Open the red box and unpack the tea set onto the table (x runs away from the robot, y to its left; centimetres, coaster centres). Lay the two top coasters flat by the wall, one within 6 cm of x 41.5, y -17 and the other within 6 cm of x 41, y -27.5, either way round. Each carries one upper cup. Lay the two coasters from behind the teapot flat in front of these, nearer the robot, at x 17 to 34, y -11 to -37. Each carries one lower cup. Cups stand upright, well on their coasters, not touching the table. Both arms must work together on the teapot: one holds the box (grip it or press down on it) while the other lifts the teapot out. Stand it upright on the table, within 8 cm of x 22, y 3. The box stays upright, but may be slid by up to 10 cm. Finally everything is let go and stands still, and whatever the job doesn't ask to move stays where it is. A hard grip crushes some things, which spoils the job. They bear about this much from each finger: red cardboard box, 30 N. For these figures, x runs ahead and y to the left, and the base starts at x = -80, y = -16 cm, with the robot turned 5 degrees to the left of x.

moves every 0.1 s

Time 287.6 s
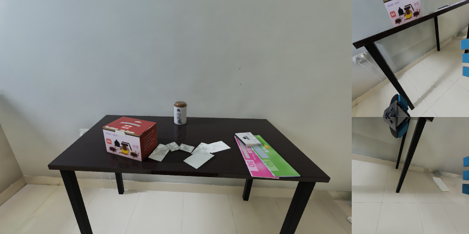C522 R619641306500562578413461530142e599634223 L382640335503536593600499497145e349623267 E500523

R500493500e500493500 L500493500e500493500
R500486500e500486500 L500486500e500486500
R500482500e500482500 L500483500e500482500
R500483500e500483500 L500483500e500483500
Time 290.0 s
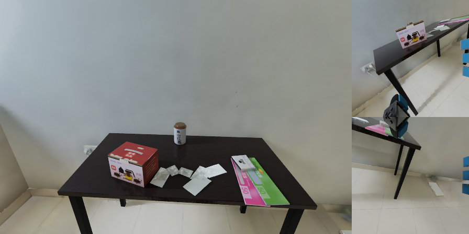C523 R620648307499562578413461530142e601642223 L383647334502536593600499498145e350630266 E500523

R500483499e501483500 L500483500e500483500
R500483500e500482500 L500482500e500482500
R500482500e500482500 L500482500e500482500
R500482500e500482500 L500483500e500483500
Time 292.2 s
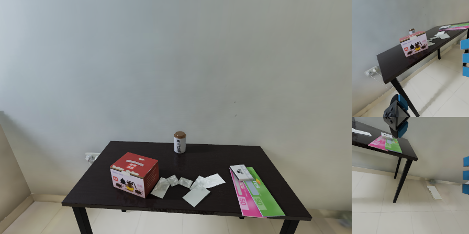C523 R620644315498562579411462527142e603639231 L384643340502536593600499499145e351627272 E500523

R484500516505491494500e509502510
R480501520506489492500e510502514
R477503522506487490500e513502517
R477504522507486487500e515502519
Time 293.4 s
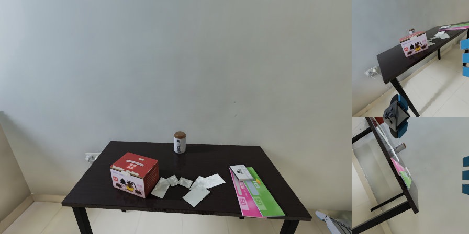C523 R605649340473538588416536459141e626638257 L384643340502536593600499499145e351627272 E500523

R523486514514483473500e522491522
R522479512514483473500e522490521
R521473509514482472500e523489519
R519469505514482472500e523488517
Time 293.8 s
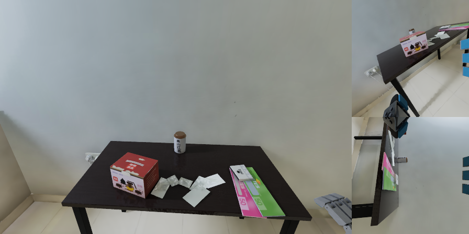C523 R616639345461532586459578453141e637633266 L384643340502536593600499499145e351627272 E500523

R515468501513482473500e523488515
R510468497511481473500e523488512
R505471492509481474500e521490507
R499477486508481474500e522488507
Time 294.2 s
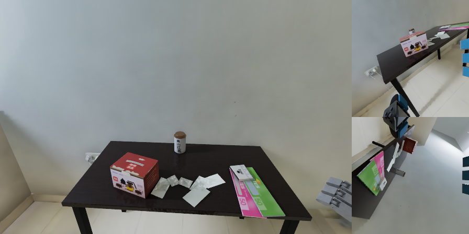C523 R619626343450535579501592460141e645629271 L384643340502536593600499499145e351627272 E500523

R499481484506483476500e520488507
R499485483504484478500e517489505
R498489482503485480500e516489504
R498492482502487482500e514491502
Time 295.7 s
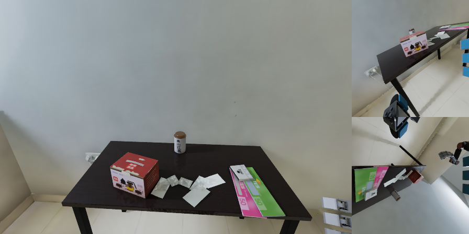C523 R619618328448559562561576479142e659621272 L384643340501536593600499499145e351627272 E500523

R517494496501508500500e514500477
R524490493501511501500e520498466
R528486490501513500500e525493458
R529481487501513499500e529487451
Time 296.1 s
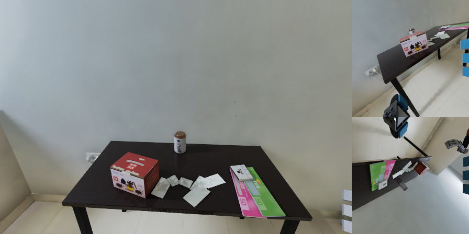C523 R630611325459556572555578471142e668618257 L384643340502536593600499499145e351627272 E500523

R525475484500512499500e530478447
R519472482499511498500e531468445
R510470482497509499500e529458447
R499471484493507499500e527448453
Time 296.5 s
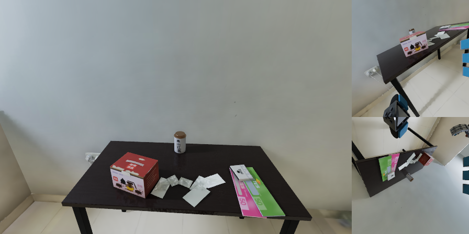C523 R636599319470557577550578462142e680606237 L384643340502536593600499499145e351627272 E500523

R489476487489505499500e524440462
R480483491486504500500e520434473
R473493494482503501500e515431485
R469504495479503500500e510433496
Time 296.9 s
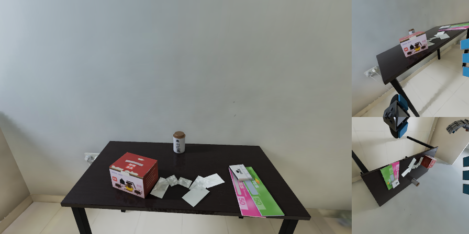C523 R626590316475573563545566440142e689575225 L384643340501536593600499499145e351627272 E500523

R468514494477503499500e505436506
R468524491475503499500e502441515
R471531488475503497500e499450520
R476530486478502496500e498460522
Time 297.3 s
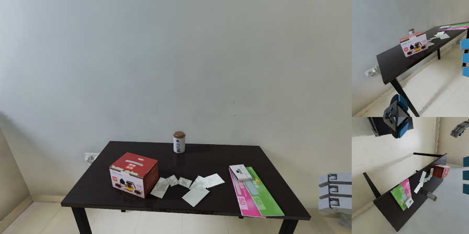C523 R615599313480590538543543420142e690553230 L384643340501536593600499499145e351627272 E500523

R481528485482502496500e497470521
R487522487486501497500e497479516
R493513491491500499500e498489510
R498505496497500499500e499496503
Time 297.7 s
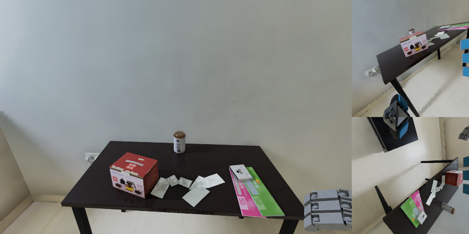C523 R609608308484597518542523412142e689543237 L384643340501536593600499499145e351627272 E500523

R499501499
hold
hold
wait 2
R493491503499496501500 L514498509496492496500
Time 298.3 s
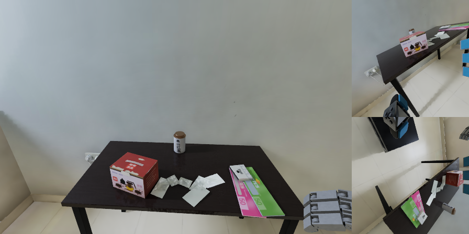C523 R608607308484597517544523413142e689543239 L385643340499538592600498502145e353628272 E500523

R486483505498491501500 L528495519492485492500
R474493511498490501487 L543497524491481489495e528511506
R463503516497491503487 L552500526489478488495e538514502
R456520512497495503489 L557500520489480488496
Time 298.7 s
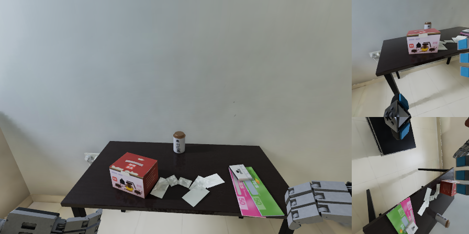C523 R595606314480597513554522419121e686542257 L404642351479555581593485534138e368633274 E500523

R453534509498498501488 L561497517490480487500
R454542498496500500488 L562495512490482486500
R456547490497502499489 L563493509491484486500
R460547482498503498486 L563491504492485486492
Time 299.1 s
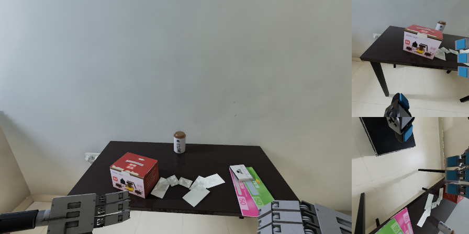C523 R577622315481597513553521418099e682554277 L428641356471570566577476559133e390637273 E500523

R462548476498504497488 L563488500492486486492
R463547469498504496500e481558526 L563486496493487486496
R465545465499503496500e478561519 L562484492495489485500
R471538466498502497500 L561482489495490484494e453509485
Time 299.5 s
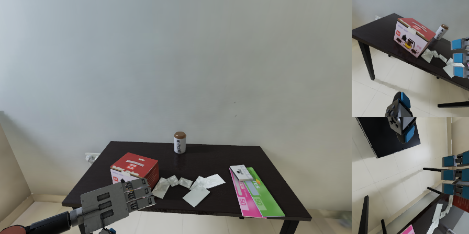C523 R561645302490598515549518415085e673581288 L458634355477583550553467578119e412637262 E500523

R477531469498502497500 L559481485496492484500e449511492
R488516483 L560482478498494484500e496506482
R496503494 L554479479499496484500
Re496499508 L548476480499498482500
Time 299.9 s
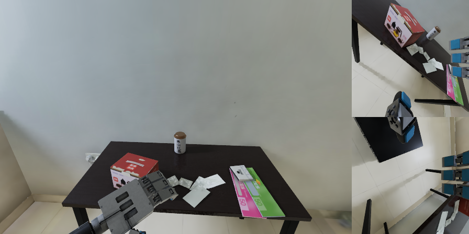C523 R556651296492599514548516414085e669593287 L482625348495588547536457583116e408639254 E500523

Re496498509 L544475478500499481500e511501484
L533480481500501484500e497503493
L525485483500504488500
L513491491500502493500
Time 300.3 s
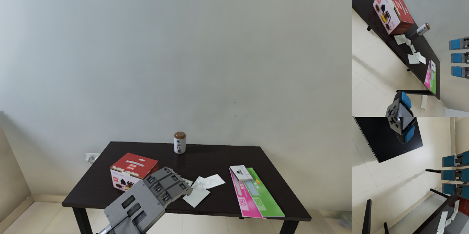C523 R556651296492599514548516414085e668592289 L495616341515586548527450582116e411638248 E500523

L503499497e499504501
Le495505505
hold
hold
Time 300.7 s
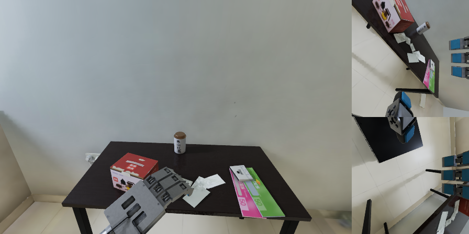C523 R556651296492599514548516414085e668592289 L495617341516587547527450582116e411638248 E500523

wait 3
B505501501
B510502502
B515503503
B518504504
B519505505
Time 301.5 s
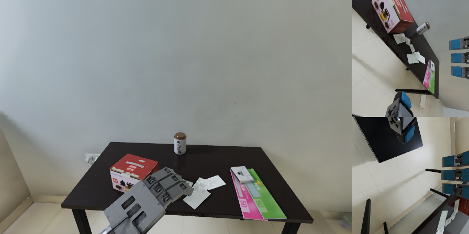C523 R553657288492599514546516413085e665598279 L493623334517587547528450582116e406644243 E500523

B520506505
B520506505
B520506506
B520506506
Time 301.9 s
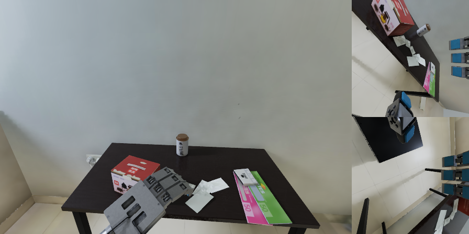C523 R555654294492599514547516413085e667595285 L495619339517587547528450582116e409641248 E500523

B519506506
B519506506
B519506506
B520505506
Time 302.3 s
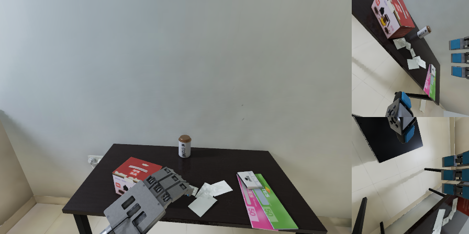C523 R551652289492599514547516413085e663593281 L491617334516587547527450582116e405639242 E500523

B520505505
B520505505
B520506506
B520506506
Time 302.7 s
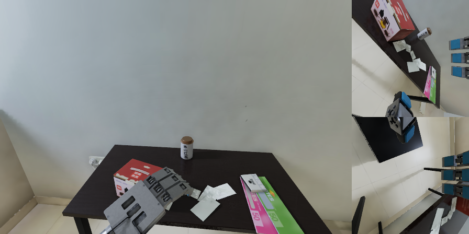C523 R552655290492599514547516413085e665595282 L492620335516587547527450582116e407641243 E500523

B520506506
B520506506
B520505506
B520505506
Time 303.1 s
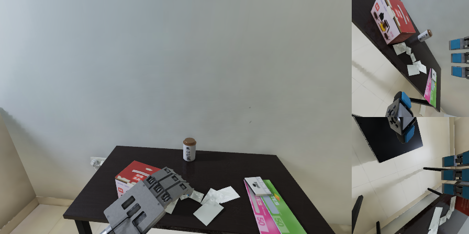C523 R553654292492599514548516414085e665594285 L492619337516587547527450582116e408640245 E500523

B520505506
B519506505
B519506505
B519506506
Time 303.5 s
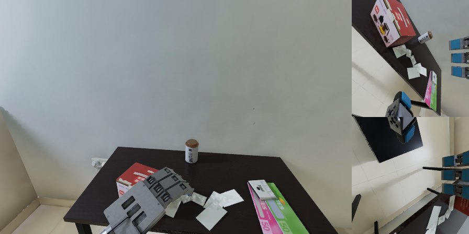C523 R557651290492599514547516413085e669592282 L496617335516587547527450582116e411638243 E500523

B520506506
B520505506
B520505506
B520505506
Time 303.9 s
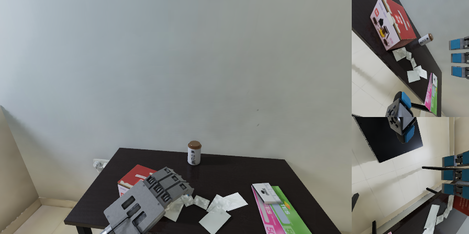C523 R553654289492599514547516413085e665595282 L493619335517587547527450582116e407641243 E500523

B520506506
B520506506
B520506505
B520506506
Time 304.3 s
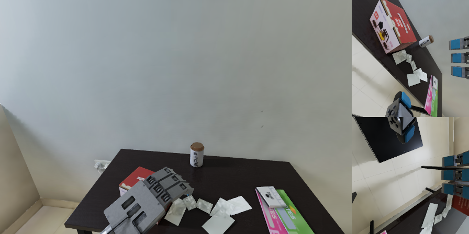C523 R558654295492599514548516414085e670594288 L497619340516587547527450582116e412640248 E500523

B520506506
B520506506
B520505506
B520505506
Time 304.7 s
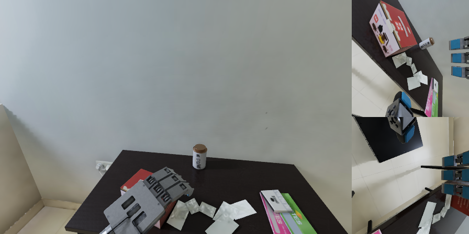C523 R553654290492599514547516413085e666595282 L493619335517587547527450582116e408641243 E500523

B520505505
B519506505
B519506506
B519506506
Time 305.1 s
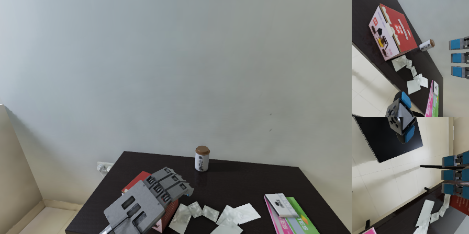C522 R555653294492599514546516413085e668594285 L495618339517587547528450582116e409640248 E500523

B520505506
B520505506
B520505506
B520506506
